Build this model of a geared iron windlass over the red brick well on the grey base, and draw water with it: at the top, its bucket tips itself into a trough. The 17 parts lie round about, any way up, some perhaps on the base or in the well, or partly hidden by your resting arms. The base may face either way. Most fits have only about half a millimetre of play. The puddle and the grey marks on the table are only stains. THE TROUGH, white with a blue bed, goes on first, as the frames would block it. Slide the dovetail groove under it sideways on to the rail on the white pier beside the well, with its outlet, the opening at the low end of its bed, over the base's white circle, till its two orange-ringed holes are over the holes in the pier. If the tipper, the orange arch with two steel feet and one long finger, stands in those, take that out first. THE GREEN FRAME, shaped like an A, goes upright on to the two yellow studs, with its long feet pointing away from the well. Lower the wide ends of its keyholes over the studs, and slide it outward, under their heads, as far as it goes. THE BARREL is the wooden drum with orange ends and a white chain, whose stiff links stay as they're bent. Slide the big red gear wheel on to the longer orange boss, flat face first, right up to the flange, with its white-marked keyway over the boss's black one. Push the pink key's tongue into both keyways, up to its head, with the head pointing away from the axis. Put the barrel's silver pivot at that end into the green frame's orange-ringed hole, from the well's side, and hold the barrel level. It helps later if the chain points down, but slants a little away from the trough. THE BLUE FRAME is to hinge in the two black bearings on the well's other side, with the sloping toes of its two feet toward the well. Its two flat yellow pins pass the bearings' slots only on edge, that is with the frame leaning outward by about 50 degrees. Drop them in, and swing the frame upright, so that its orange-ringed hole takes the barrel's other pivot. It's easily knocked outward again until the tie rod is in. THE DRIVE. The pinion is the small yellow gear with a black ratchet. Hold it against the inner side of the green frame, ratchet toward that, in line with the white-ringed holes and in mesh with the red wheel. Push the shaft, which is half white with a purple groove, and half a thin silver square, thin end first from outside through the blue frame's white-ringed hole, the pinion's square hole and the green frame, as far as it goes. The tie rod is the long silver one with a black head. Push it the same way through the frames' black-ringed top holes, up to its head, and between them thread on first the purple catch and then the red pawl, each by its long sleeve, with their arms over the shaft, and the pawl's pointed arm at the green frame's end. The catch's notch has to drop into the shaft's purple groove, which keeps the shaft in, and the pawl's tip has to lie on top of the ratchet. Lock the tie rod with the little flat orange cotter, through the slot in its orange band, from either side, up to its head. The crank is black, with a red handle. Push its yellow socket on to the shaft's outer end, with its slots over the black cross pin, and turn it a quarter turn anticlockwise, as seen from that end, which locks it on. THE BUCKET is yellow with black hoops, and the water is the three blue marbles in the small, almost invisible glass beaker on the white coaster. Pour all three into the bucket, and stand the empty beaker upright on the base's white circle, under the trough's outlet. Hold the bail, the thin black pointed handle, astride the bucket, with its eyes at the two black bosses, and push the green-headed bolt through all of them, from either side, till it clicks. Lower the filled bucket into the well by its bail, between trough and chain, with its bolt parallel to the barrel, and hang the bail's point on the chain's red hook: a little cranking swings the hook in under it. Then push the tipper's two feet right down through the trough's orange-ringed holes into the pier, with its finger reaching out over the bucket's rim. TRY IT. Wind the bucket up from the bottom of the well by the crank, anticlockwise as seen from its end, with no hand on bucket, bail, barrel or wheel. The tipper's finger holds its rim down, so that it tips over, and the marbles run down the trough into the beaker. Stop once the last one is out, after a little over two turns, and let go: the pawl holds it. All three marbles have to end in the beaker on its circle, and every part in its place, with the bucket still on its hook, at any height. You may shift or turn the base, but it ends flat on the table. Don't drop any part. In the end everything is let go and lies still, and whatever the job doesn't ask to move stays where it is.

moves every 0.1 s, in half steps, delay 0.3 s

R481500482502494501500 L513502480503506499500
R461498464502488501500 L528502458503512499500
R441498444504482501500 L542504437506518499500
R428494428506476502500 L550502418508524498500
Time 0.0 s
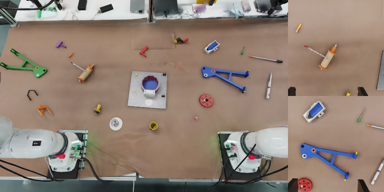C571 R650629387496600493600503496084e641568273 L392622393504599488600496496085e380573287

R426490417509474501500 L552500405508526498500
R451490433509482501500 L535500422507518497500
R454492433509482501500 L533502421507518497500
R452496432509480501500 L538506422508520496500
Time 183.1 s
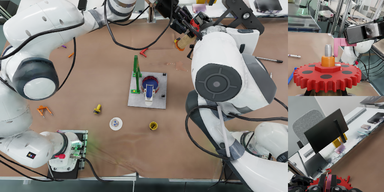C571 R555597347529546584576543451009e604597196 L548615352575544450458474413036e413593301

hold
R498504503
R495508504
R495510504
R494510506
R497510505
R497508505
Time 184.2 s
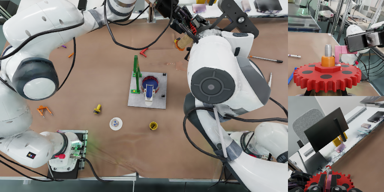C571 R554599346528546584576543451009e603597196 L548615352575544451458474413036e413593301

R494510506
R496510507
R496508507
R497508505
R497508505
R497508505
R497508505
R497508505
R497508505
R497508505
R497506505
R498506503 L504496498
R498504503 L504496498
R499504502 L505494496
R499504502 L505494496
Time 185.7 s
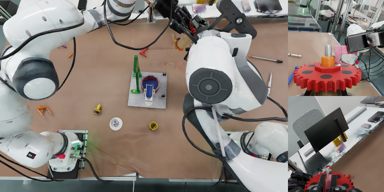C571 R553600347529545584576543451009e603598196 L548616353575544451458474413036e413593301

R499504502 L505494496
R499504502 L505494496
R499504502 L505494496
R499504502 L505494496
R499504502 L505494496
R499504502 L505494496
R499504502 L505494496
R499504502 L504496498
R498504503 L504496498
R498504503 L504496498
R498506503 L504496498
R498506503 L504496498
R498506506 L504496498
R499508509 L504498498
R498508506 L504498498
R497508505 L502498497
R496506507 L502498497
R494506508 L502498497
R496506507 L502498497
R496508507 L502498497
R496508507 L502498497
R496508507 L502498497
R496508507
R496508507
R496508507
R496508507
R496508507
R496508507
R496508507
R496508507
R496508507
R496508507
R496508507
R497508508
R499510509
R500510507
R499510504
R498510503
R496508502
R495508504
R492506504
R493506507
R492506509
R495508511
R497508512
R496508509
R496508507
R496508507
R496508507
R496508507
R496508507
R496508507
R496508507
R496508507
R496508507
R496508507
R496508507
R496508507
R496508507
R496508507
R497510508
R499510512
R501512510
R502512508
R501512506
R501512503
R499510502
R496508499
R494508501
R492506502
R491506506
R490506508
R491506511
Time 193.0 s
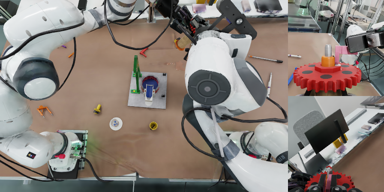C571 R553599347529544585576543451009e602599196 L548615352575544451458474413036e413594301

R492508512
R494508513
R497510512
R496508509
R496508507
R496508507
R496508507
R496508507
R496508507
R496508507
R496508507
R496508507
R496508507
R496508507
R496508507
R496508507
R496508507
R496508507
R498504506
R500500507
R504496508
R507492507
R510488507
R510484507
R513482506 L499504497
R516482506 L498508496
R516480506 L498510496
R518478505 L495512497
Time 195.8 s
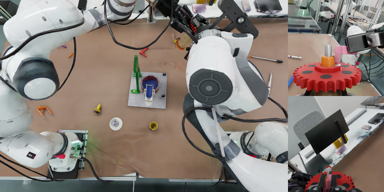C571 R554598347529544585575544451009e602598196 L548614353576543451458475413036e413594301

R519476503 L495514497
R521474504494498498491 L495518497
R521478504494498498491 L493520496
R520480506494500498491 L492522497
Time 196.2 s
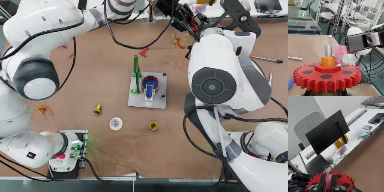C571 R554597347529544585575545451009e603598196 L549613353576543451458476413036e413594301

R518482505495500497491 L491524499
R518484505495500497491 L491526499
R518484505495500497491 L491526499
R518484505495500497491 L491526499
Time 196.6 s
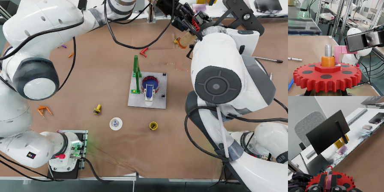C571 R554596347528544585575545452009e603598196 L549612352576543451458476413036e413594301

R518484505495500497491 L491526499
R518484505495500497491 L491526499
R518484505495500497491 L491526499
R518484505495500497491 L491526499
R517484507 L490524501
R517484507 L489522502
R511488505 L490518508
R507490504 L487516508
R505492503 L487516508
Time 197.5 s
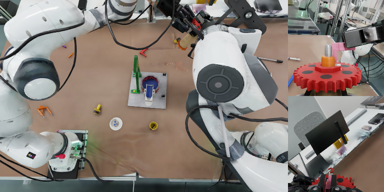C571 R556595347529545585575544451009e603598196 L550613351576543450457475413036e413594301

R505492503 L487516508
R505492503 L489516509
R505492503 L489516509
R503492502 L489516509
R503492502 L489516509
R502494501 L489514509
R500496500 L489512509
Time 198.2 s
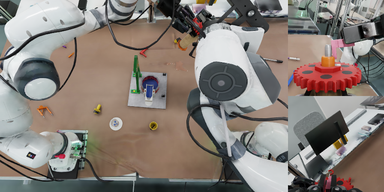C571 R556595347529545585575544451009e603598196 L550613351575543450457474413036e413594301

R498496499 L489510509
R498496499 L489506509
R497494498 L489506509
R498496499 L489504509
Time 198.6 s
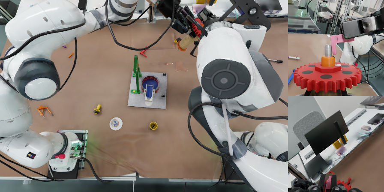C571 R557595348529545584575544451009e604597196 L549615351575543450457474414036e414594301

R498496499 L491504511
R498496499 L491504511
R497496498 L491504511
R497496498 L491504511
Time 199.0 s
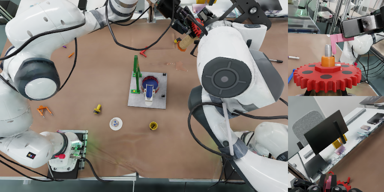C571 R557594347529546584575543451009e604597197 L549615351575543450457474414036e413594302

R497496498 L491504511
R498496499 L491504511
R497496498 L493502510
R497496498 L494502508
R497498498 L494502508
R497498498 L494502508
R495498497 L494502508
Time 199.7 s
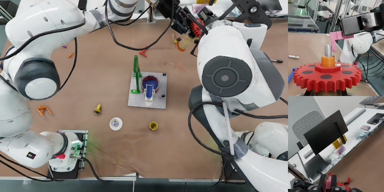C571 R557594348529546584575543450009e604597197 L549615351575543449457473414036e413594302

R495498497 L494502508
R495498497 L494500508
R495498497 L496500507
R495496497 L497500505
R495496497 L498500503
R495498497 L498500503
R495500497 L498500503
R495500497 L498500503
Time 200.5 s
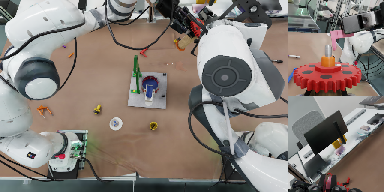C571 R557594348529546584576543450009e604596197 L548615352575544450457474414036e413594302

R496500495
R498500496
R497502498
R497502498
L503500502
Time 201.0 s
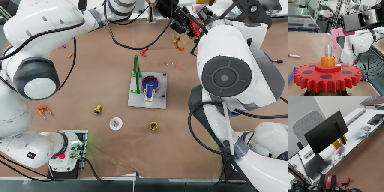C571 R557594348529546584576543451009e604596197 L548615352575544450457474413036e413594301

L503498502
L503498502
R498504499
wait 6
R498502499503502499491
R498504499504504498491
R498504499508504496491
R498504499509506497491
R502502501512506496491
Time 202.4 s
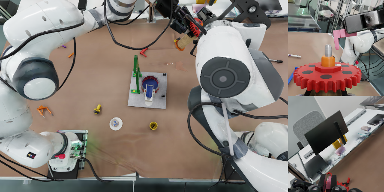C571 R557594347529545584576543451009e604596197 L548615352575544451458474413036e413593301

R503498502513508494491
R508496503514508493491
R509494504517510492491
R511490502516508494491
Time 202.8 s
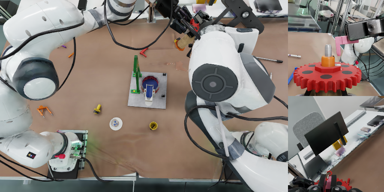C571 R555596347530544585576542451009e603597197 L548615352575544451458474413036e413593301

R513486502515508496491
R513484502512506496491
R513484502512506496491
R513486502511506498491
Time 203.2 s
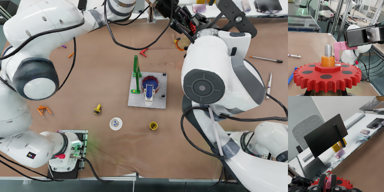C571 R554597347533542585576542450009e602598197 L548615352575544451458474413036e413593301

R513486502511504498491
R512486501511504498491
R512486501511504498491
R512486501511504498491
R512486501511504498491
R512486501511504498491
R512486501509504497491
R510490499508502498491
R504496501506502499491
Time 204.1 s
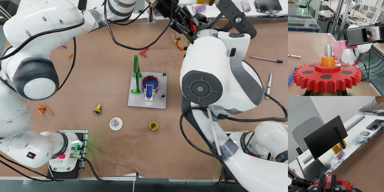C571 R555597347534540585576542450009e601599197 L548615352575544451458474413036e413593301

R500500500
hold
hold
R498502499
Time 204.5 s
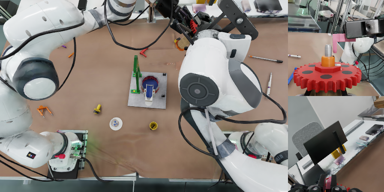C571 R556595347536537586575543450009e599601196 L548615352575544451458474413036e413593301

hold
hold
hold
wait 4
R499500497
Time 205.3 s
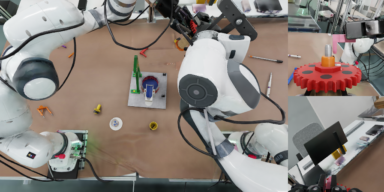C571 R556595347536536586575543450009e599602195 L548615352575544451458474413036e413593301

hold
R499500497
R501500496
hold
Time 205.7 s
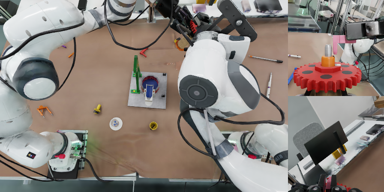C571 R556595347536536586575544450009e599603195 L548615352575544451458474413036e413593301

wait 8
R501502498
R501504498
R503504499
hold
hold
hold
hold
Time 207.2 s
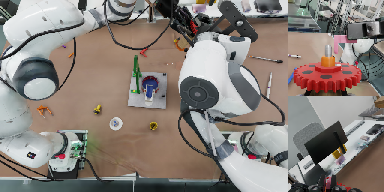C571 R556596347536536586575544450009e599603195 L548615352575544451458474413036e413593301

R497502501
R497504501
R496504499
R494506501
R494508501
R494510501
R493510500
R492510502
R492510502
R493508500
R494506501
R494504501
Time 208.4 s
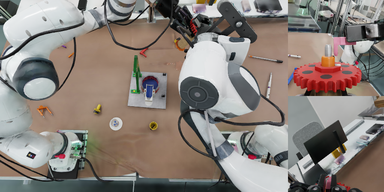C571 R556597347536537586575543450009e599603195 L548615352575544451458474413036e413593301

R494504501
R494504501
R494504501
R494504501
R494504501
R496502502
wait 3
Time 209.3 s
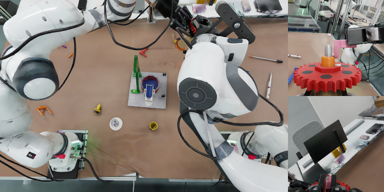C571 R555597346536537586576543450009e599603195 L548615352575544451458474413036e413593301

hold
R495502504
R493506507
R491506506
R493506507
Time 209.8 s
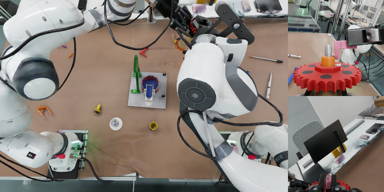C571 R555598346536537586575543450009e599603195 L548615352575544451458474413036e413593301

R494504508
R496502507
R496502507
R494504506
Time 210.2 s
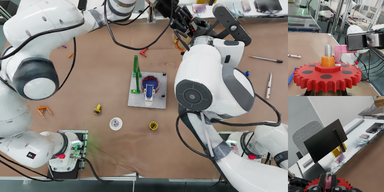C571 R554599346536537586575543450009e599603195 L548615352575544451458474413036e413593301

R493506507
R491508506
R491506506
R492506504
R492506504
R492506504
R492506504
R492506504
R492504504
R492504504
R495504504 L501496498
R495504504 L502496497
R495504504 L502496497
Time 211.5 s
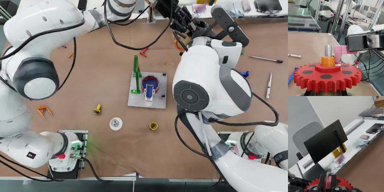C571 R554600347536536586575543450009e598604195 L548616352575544451458474413036e413594301

R495504504 L502496497
R495506504 L502496497
R495504504 L502496497
R495504504 L502496497
R495504504 L502496497
R495504504 L502496497
R496506502 L502496497
R496506502 L502496497
R496506502 L502496497
R496506502 L502498497
R496506502 L502498497
R496506502 L502498497
R497506505 L502498497
R497506508 L502498497
R498506506 L502498497
R498508506 L502498497
R497506505 L501498496
R495506504 L501498496
R494506506 L501498496
R494506508 L501498496
R496506507 L501498496
R497508505 L502500494
R497508505 L502500494
R497508505 L502500494
R497508505 L502500494
R497508505 L502500494
R497508505 L502500494
R497508505 L502500494
R497508505 L502500494
R497508505 L502500494
R497508505 L502500494
R497508505 L502500494
R497508505 L502500494
R497510505 L502500494
R497510505 L501500496
R498510506 L501500496
R500510507 L501500496
R501512506 L501500496
R501512503 L501500496
R499510502 L501500496
R497510501 L501500496
R496508502 L501500496
R495508504 L501500496
R494508506
R494508508
R496510509
R498510511
R497510508
R498510506
R498510506
R498510506
R498510506
R498510506
R498510506
R498510506
R498510506
R498510506
R498510506
R498510506
R498510506
R498510506
R498510506
R500512507
R502512508
R503512507
R504514505
R502514504
R502512501
R500512500
R498510499
R497510501
R494508501
R493508503
R494508506
R494508508
R495508511
R498510511
R499510512
R499510509
R499510504
R499510504
R499510504
R499510504
R499510504
R499510504
R499510504
R499510504
R499510504
R499510504
R499510504
R499510504
R499510504
R499510504
R501506506
R504502505
R507498504
R509494504
R511490505
R514486504
R517484504 L499504497
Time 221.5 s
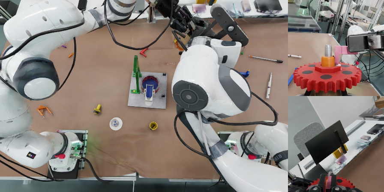C571 R553599347536535586575544451009e597604195 L548615353575544451458474413036e413594301

R517482504 L496508502
R519480503 L493512503
R519476503 L493514503
R522474503496498495491 L493516503
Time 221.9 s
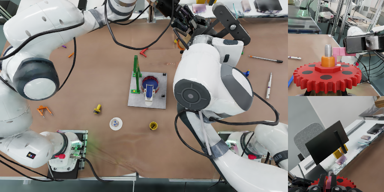C571 R554598347536535586575545451009e597604195 L549614352576543451458475413036e413594301

R525472502496498495491 L492518502
R525474502 L492518502
R525474502 L492518502
R524474504 L492518502
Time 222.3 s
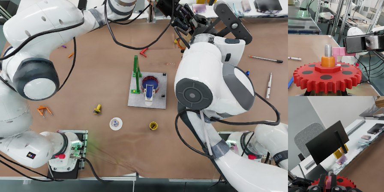C571 R554597347535535587575545451009e597604195 L549613352576543451458475413036e413593301

R524474504 L492520502
R522480503 L491520503
R518486502 L491520503
R515488503 L491518503
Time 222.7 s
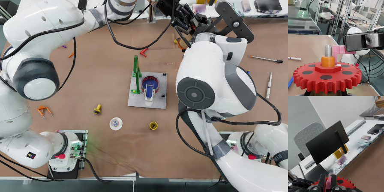C571 R554596347535536587575544451009e598604195 L549613352576543451458475413036e413593301

R515490503 L491518503
R515490503 L491518503
R515490503 L491518503
R515490503 L491518503
R515490503 L491518503
R513490502 L492516504
R509496501 L493508507
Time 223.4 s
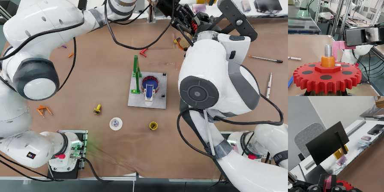C571 R555595347535536587575544451009e598604195 L549613352576543451458475413036e413593301

L494498513
R497508498 L495492518
R495508497 L496490521
R493506496 L496490521
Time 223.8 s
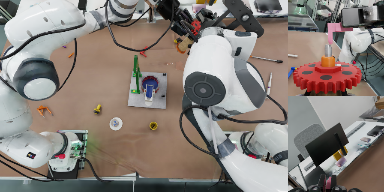C571 R558593348536536586575544451009e598603195 L549616350574544449457472414036e413594301

R493506496 L496490521
R493508496 L496490521
R493508496 L496490521
R493508496 L496490521
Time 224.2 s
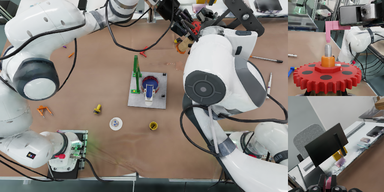C571 R558593348536536586575543451009e598603195 L549617349574544448456472414036e413593301

R493508496 L496490521
R493508496 L498490518
R493506496 L501492513
R496504495 L504496508
R498504496 L507498504
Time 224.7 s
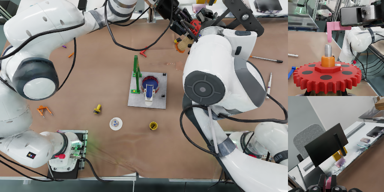C571 R558593348536536586576543451009e598603195 L548616351574544449457473414036e413593301

R499502497 L506500502
L506500499
L506502499
L506502499
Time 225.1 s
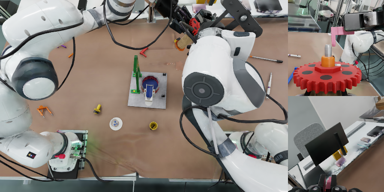C571 R557593348535536586576542451009e599602195 L547615352575544451458474413036e412593301

L506502499
L506502499
L506502499
L506502499
L506502499
L504502501
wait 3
R498502499
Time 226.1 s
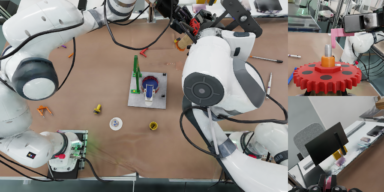C571 R557593348535536586576543451009e599602195 L548615352575544451458474413036e413593301

R497504498503502499491
R495506497
R495506497505502496491
R496506495506504494491
R498506496506504494491
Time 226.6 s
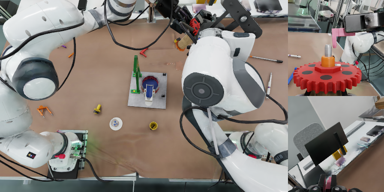C571 R557594348536536586576543451009e599602195 L548615352575544451458474413036e413593301

R501502496505504496491
R502498497505504496491
R504494498505502496491
R504492498505502496491
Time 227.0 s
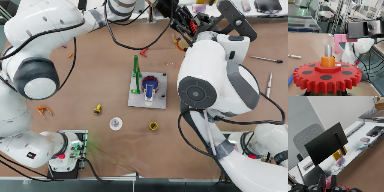C571 R556595347536535586576543451009e599602195 L548615352575544451458474413036e413594301

R504494498505502496491
R504494498505502496491
R504494498505502496491
R504494498505502496491
R504494498505502496491
R504494498505502496491
R506492499504502498491
R506492499
R506494502
R506496502
R505496503
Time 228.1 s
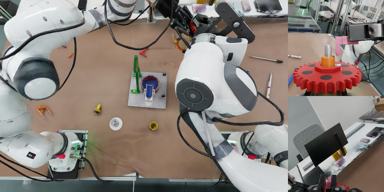C571 R555596347537534586576542451009e599603195 L548615352575544451458474413036e413594301

R505496503
R505496503
R505496503
R505496503
R505496503
R503498502
hold
R500500500
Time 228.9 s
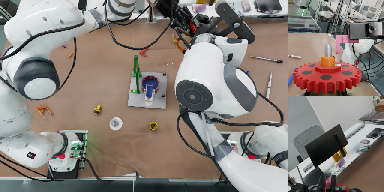C571 R556595347537533587576542451009e598604195 L548615352575544451458474413036e413594301

R499504502
R499504502
R499506504
R499506504
